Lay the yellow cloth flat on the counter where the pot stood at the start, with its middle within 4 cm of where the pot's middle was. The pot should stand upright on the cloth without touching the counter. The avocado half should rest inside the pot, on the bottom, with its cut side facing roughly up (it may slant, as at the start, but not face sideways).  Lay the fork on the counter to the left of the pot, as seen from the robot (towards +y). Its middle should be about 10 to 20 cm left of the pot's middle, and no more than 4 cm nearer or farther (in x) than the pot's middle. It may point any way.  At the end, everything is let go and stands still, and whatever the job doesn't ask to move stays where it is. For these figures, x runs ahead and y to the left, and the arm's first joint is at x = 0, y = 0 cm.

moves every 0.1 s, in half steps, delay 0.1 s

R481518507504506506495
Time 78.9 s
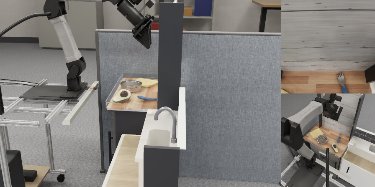C521 R509575592572569492489499401074

R465538515510512511495
R444560521514518517490
R428580527517522525494
R423590529520526529495
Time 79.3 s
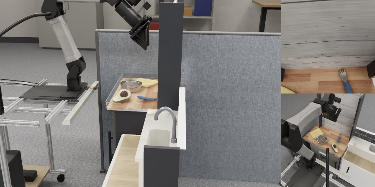C521 R506577594571570491485503401061

R420592527521528531496
R416592525521530531491
R416590525520530533500
R435568517514522526500
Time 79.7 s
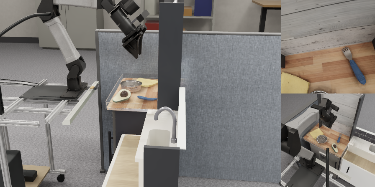C521 R497588598562578491474510404052

R434566518514522526490
R433568518514522526491
R426574521514522526500
R430568519512520527500
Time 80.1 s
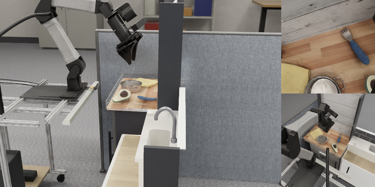C521 R490595601555583492464515408044

R440560517511518525492
R449550512508516521492
R451548511507514519500
R454542510507512519500
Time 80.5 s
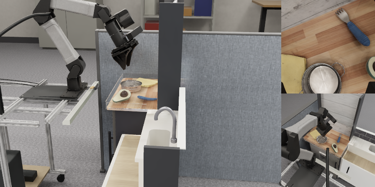C521 R484602604548587493456517412036

R457538507505510518500
R460536506505510518500
R460536506503508517500
R459536508503508517500
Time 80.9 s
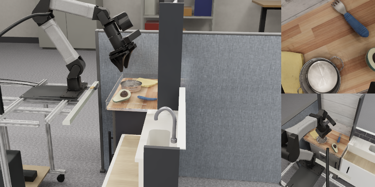C521 R481604604546589494452518414037

R459536508503506517500
R463532505504506515500
R468528503502504514500
R471522502500504513500
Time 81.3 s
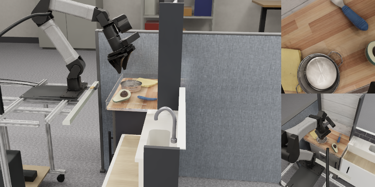C521 R479606605544590494450519416037

R473522501500502513500
R473522501500502513500
R473522501501502512500
R476520500501502512500
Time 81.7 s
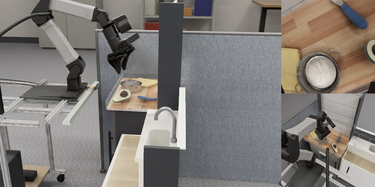C521 R478607605542590494449518416037

R482514501500500509500
R493504501
hold
hold
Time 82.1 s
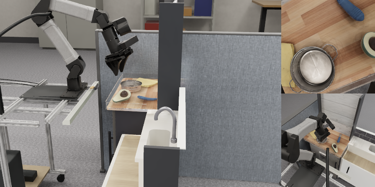C521 R476609605538592494448516416037

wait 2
R519518491
R538538480
R554552472
R567554469500498491500
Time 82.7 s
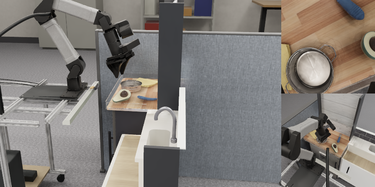C521 R477613604534594494446514417037

R560556479500496487500
R549556489499494484500
R536540494499494484500
R531526494499496484500
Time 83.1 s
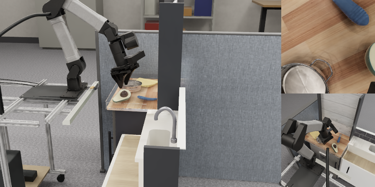C521 R480624601533594494445513417037

R533516495499496484500
R528510495500496487500
R522508495500496491500
R520502496499496493462
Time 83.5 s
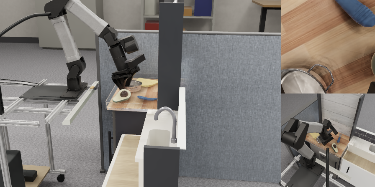C521 R482627601536593494446515417037

R518500495499496493462
R513498495499498493476
R513498495498498495495
R511498494498498495495
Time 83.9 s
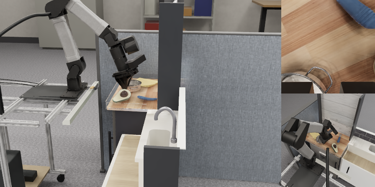C521 R483628601536593494447516417004

R511498494498498495495
R511486494498498495495
R511474496
R508454497
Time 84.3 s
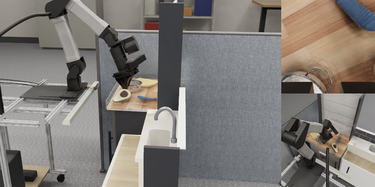C521 R483628601537593494447516416004

R507436499
R510440498
R507458499
R496480498
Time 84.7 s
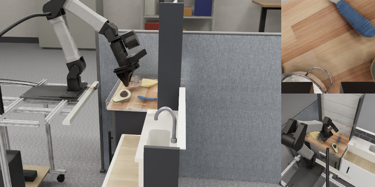C521 R485622601539592494448517416004

R494486499
R498486499
R501484498
R504484500
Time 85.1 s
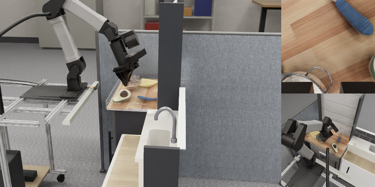C521 R484621601537593494448516416004

R507486499
R504490500
R503498499
R500500500
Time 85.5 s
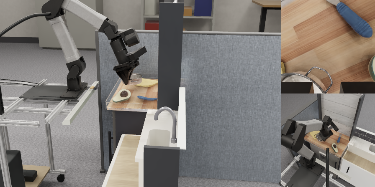C521 R484619601539592494448516416004

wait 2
R517506521500504500495
R532512541500508500495
R549512562500512500495
R561510569502518496495
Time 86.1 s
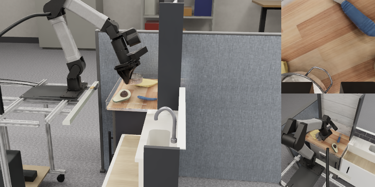C521 R486620604537593494448515416004

R570502569501522494495
R569494560501524492495
R562490552501524492495
R549492542501522494495
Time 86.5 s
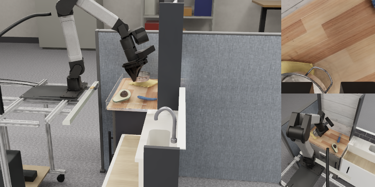C521 R494620616537593492445515418004

R535496534499520497495
R523502526500516500495
R509514513499512502495
R500524504498510504495
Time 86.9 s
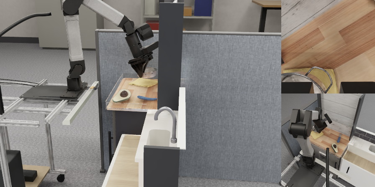C521 R501618621539591491440518422004

R497530501498508504495
R497534501498506504495
R497536503
R497538503
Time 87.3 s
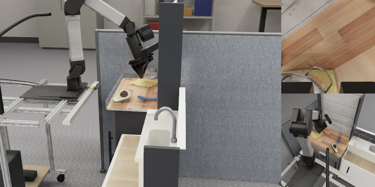C521 R501619621538592489438517423004

R495536502
R495530502
R497526503
R497524503
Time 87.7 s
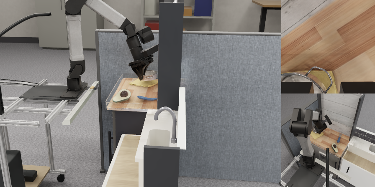C521 R501621621538592489438516423004

R495524502
R495524502
R493520501
R497510501
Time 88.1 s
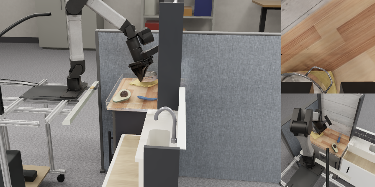C521 R501623622537592489438516423004

hold
hold
hold
hold
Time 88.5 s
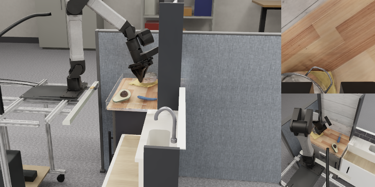C521 R501624622538592488437516424004

hold
hold
R498500499500500500523
R498500499500500500523
R498500499500500500520
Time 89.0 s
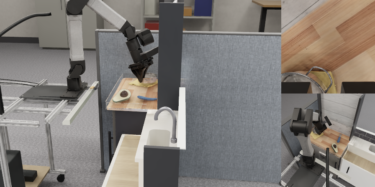C521 R501624622538592488437516424017

hold
hold
hold
R498470499
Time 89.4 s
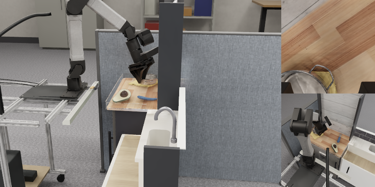C521 R501624622538592488437516424027

R498440499
R474428510499490502500
R455424521501482498500
R444444523499480502500
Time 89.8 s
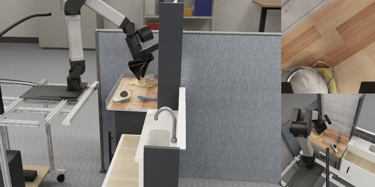C521 R500618623538592489438517423027

R430486519497476507500
R424524514493476510500
R425540510493476510500
R459540503495482506500
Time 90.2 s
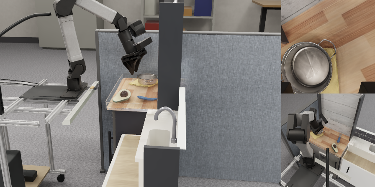C521 R490616627539592493447516417027

R499528497500490500500
R521524497502494495500
R523526497502496496500
R519526498
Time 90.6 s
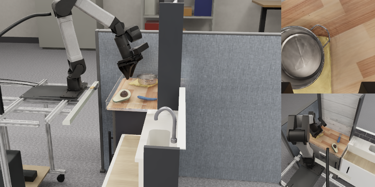C521 R487621626538592493450513414027

R516522499
R514518498
R512518499
R510518498
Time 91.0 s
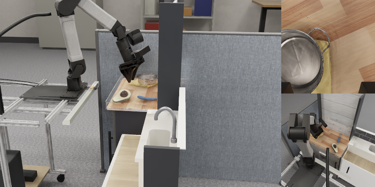C521 R489625626538592492450513414027

R509518500
R507512499
R504508500
R502504501
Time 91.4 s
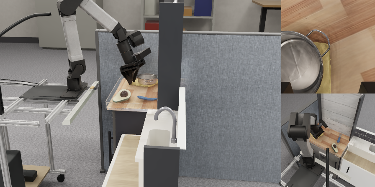C521 R490627625539592493451514414027

hold
hold
R498504499
R498504499
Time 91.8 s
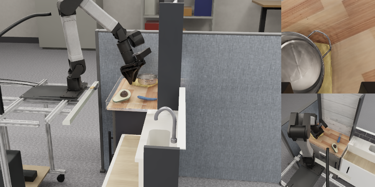C521 R490627626539592493451514414027

hold
hold
hold
hold
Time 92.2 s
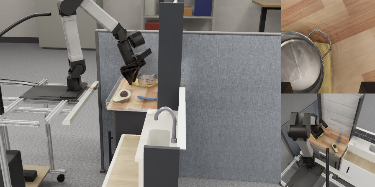C521 R490627625538592494452514413027

hold
R500500500500500500472
R500500500500500500472
R497502497499500502485
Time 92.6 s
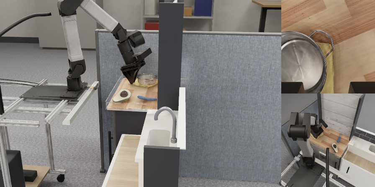C521 R490627626539592495452515413011

R496502498499500502492
R496502500499500502492
R496502500499500502492
R493500486499494502492
R488500473499490502492
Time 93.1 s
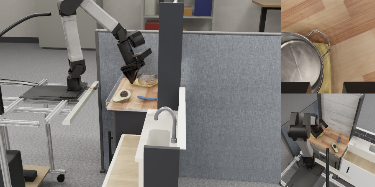C521 R490627626539592494452515413007

R479500449500482500492
R470498427497476501492
R463498413495472502492
R463498413493466501492
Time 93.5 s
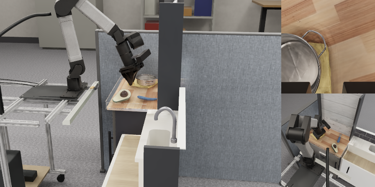C521 R488627618539592499457517411007

R471498443495470502492
R471498452495472502492
R473496457497476503492
R471498452497480503492
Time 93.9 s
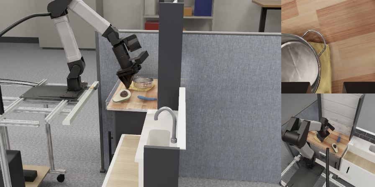C521 R485627608540592502467517407007

R474498460497484503492
R477498470497486501492
R478496475497488501492
R478498475497490503492
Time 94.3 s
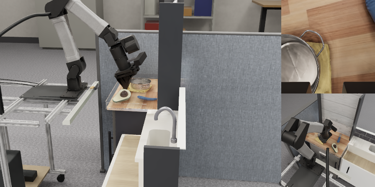C521 R483627602540592505472517406007

R482498476497492503492
R483498479497494503492
R483498479497494503492
R482498476495496502492
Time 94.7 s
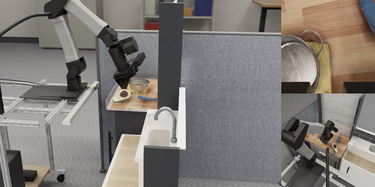C521 R482627599539592507475518405007

R483498479495496502492
R485498484
R487498490
R488498492
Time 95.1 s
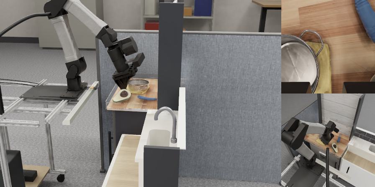C521 R481627597539592507477517404007

R488498492
R491498496
R495498498
hold
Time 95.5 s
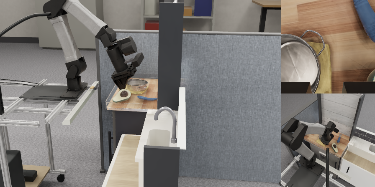C521 R480627597538592506477516404007

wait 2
R504498500
R504498500
R504498500
R504498500
R504498500
R504498500
hold
R504498500501500498515
R504498500501500498515
